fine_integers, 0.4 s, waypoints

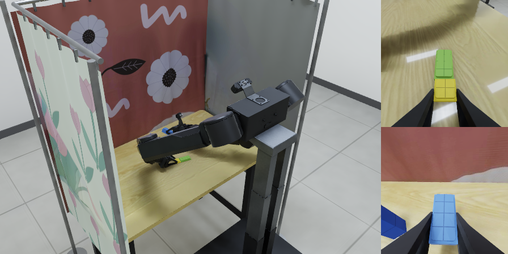R 600 26 76, 87 35 -35, 27 -93 -26, 31. L 430 121 15, -24 -84 -49, -96 27 1, 30. Camera -789 1011 1269, 64 -52 -56, -64 -77 0
60039,2567,7578,-23092,-1230,-15197,3067,43005,12082,1536,13150,-17320,7670,3008

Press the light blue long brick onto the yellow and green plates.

52748,6386,8771,-20643,-6820,-13556,0,43005,12079,1543,13160,-17300,7657,0
